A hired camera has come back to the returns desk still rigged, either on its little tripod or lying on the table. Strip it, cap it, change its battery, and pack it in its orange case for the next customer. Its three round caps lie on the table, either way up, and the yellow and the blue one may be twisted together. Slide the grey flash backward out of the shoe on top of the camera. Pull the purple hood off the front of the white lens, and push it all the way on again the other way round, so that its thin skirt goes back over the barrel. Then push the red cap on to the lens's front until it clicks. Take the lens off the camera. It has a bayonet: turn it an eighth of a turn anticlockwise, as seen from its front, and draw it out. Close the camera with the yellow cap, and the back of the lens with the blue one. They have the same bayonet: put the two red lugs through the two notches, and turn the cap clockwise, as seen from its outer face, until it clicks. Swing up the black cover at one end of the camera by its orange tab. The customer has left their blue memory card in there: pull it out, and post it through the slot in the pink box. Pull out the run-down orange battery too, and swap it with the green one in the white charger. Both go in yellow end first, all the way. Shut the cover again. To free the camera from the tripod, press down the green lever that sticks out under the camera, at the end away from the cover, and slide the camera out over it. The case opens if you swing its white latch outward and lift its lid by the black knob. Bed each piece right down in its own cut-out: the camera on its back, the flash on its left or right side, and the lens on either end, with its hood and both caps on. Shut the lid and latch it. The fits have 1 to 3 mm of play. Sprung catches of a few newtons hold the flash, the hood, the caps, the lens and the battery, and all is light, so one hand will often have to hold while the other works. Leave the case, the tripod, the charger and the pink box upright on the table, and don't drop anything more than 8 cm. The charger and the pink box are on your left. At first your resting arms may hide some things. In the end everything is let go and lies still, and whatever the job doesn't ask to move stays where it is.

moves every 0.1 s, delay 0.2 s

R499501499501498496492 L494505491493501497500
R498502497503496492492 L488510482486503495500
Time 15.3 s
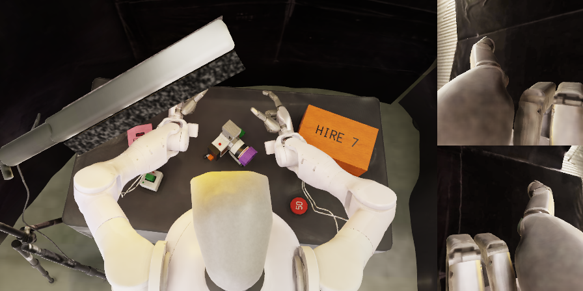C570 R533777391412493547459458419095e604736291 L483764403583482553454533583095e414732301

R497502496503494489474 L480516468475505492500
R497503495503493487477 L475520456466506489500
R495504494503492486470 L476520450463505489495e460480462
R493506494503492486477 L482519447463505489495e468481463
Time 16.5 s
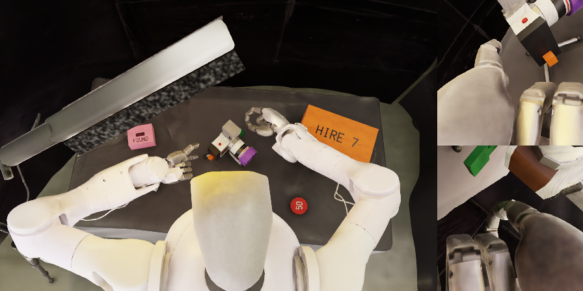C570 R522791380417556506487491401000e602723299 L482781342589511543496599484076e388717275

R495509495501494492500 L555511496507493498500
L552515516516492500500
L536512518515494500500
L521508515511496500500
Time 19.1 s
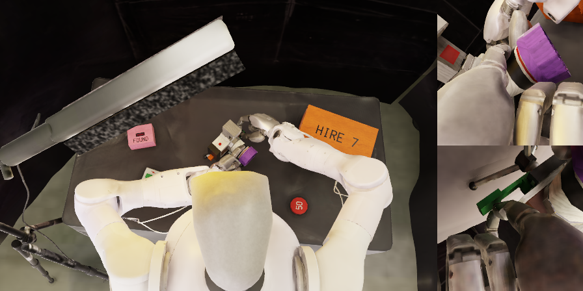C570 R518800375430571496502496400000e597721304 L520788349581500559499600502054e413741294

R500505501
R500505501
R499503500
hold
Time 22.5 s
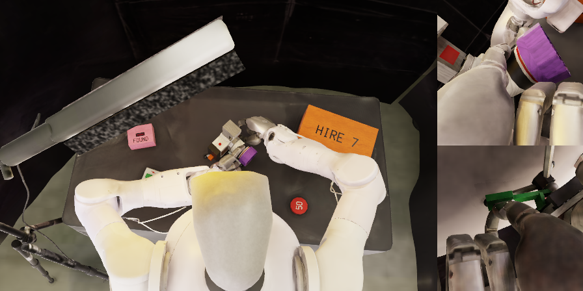C570 R517808375439579496501496400000e593722306 L520788349581500559499600502053e413741294

L501497502504500503490
L501497503504500502490
L502497504
L503497506
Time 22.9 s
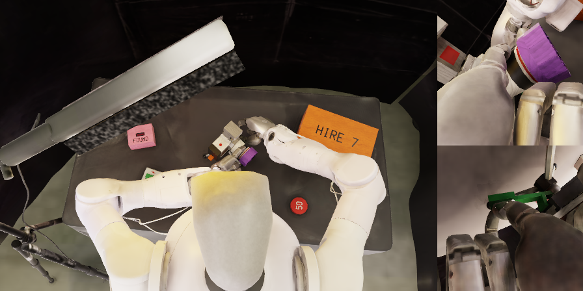C570 R517808375439579496501496400000e593722306 L520788349581501559495600505053e414741295

L503497505
L502498503
L501498502
L501498502
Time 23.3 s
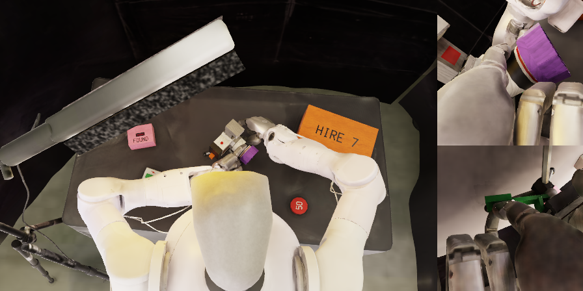C570 R517808375439579496501496400000e593722306 L521788350581501559494600506053e415741296

L500498501
L500498501
L500498501
L500498501
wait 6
L499501499499500500490
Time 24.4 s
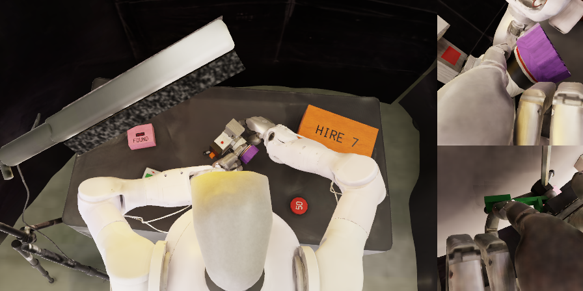C570 R517808375439579496501496400000e593722306 L521787350581501559494600506053e415741296

L498501498498500499490
L498502497497500498490
L498502496497500497490
L498502496498500498490
L498502497497500498490
L499502498
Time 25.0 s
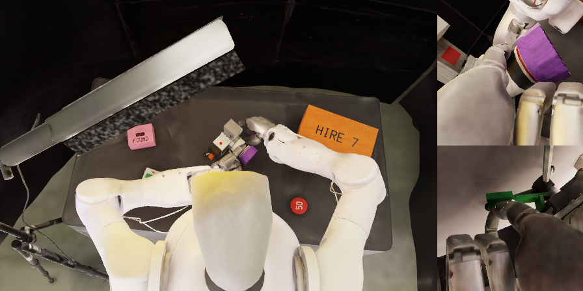C570 R517808375439579496501496400000e593722306 L520787350581500559497600504053e414741295

L500501498
L500501498
hold
hold
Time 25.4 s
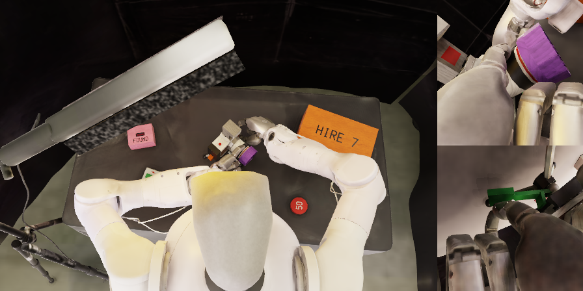C570 R517808375439579496501496400000e593722306 L519788349581500559498600502053e413741295

L502501501
L504501503
L505501503
L504501503
L502501502
hold
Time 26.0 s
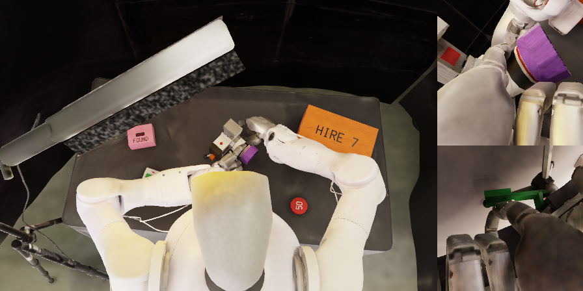C570 R517808375439579496501496400000e593722306 L521788350581500559499600502053e414741295

hold
hold
R503499503
R506497506500500499500
R513491510503499491500
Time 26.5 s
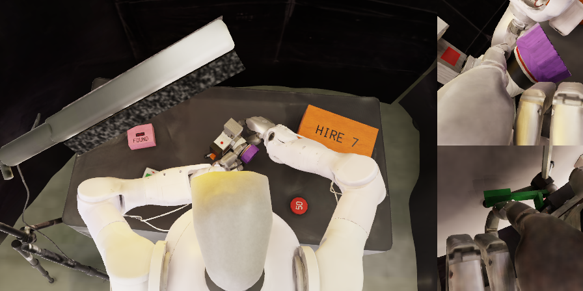C570 R518808375439579496501496400000e593721306 L521788351581500559499600502053e415742296

R518486513506499483500
R525480507509497474500
R531477499510495466500
R537475487509494466500 L503500502
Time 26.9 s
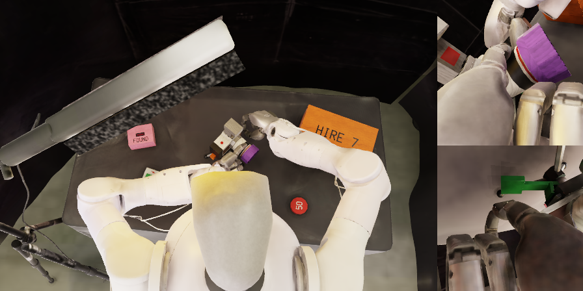C570 R524804378456590501503502400000e593714307 L521788351581500559499600502053e415742296

R541477475507492467500 L506500506
R545481468505491471500 L507500507
R544483463503490475500 L507500507
R544486459502490479500 L507500507
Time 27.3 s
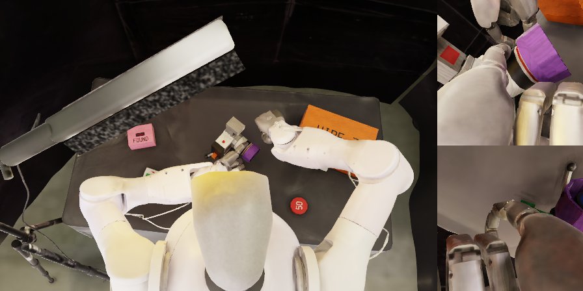C570 R542795370505599510518509402000e596693306 L523788352581500559499600502053e416742297

R544488458501490483500 L507500507e507495508
R544491459500488486500e517473474 L507500507e508495509
R544493459499487488500e518476471 L506500508
R546496461498484492500 L507500507
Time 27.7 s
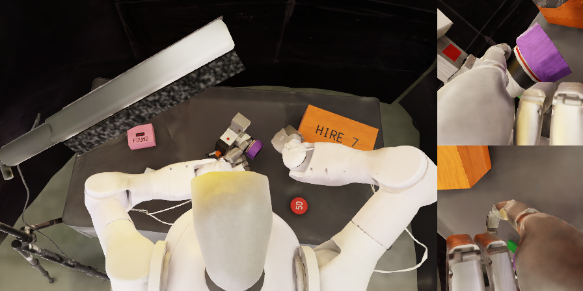C570 R561789352533593516537503407000e603680296 L526788355581500559499600502053e420741299

R548499464498481495500 L507500507
R547503480498476501500 L507500507
R546507494497472505500e516500477 L507499507
R533508505498478506500e509508493 L505499504
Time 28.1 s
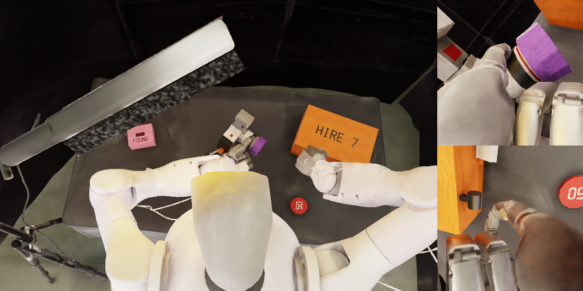C570 R582788337537590525562496422000e611672283 L529788359581500559499600502053e423741302

R518507512499485507500 L502499501
R508504507499492504500 Le500495503
R502501501 Le500495503
hold
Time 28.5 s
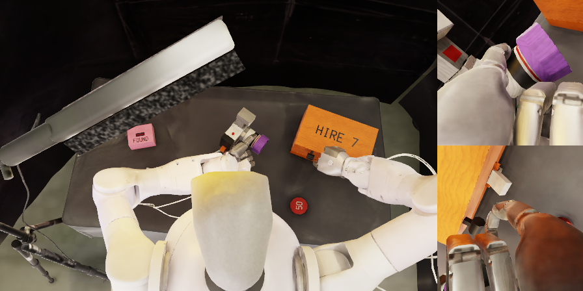C570 R594791339521593531582501443000e615674279 L530788360581500559498600501053e425741303

hold
hold
hold
hold
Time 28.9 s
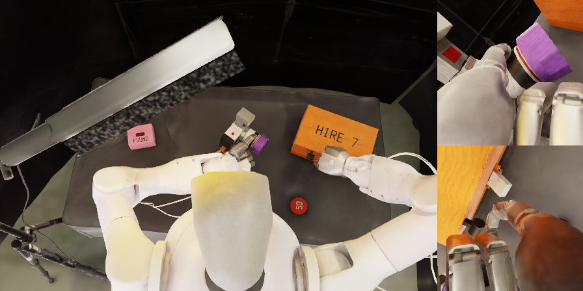C570 R594791339520593531583501444000e616675279 L530788360581500559499600501053e425740303

hold
hold
R501505501 L500499501
R502510503 L500498500
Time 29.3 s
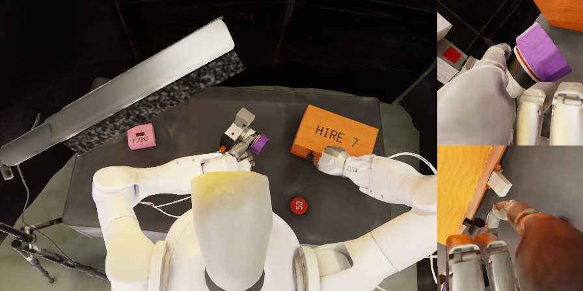C570 R594791339520593531583501444000e616675279 L530788360581500559499600502053e425740303

R504517506 L500498500
R505523507e494516520 L499498501
R502522500e492513519 L499499501
R499519495
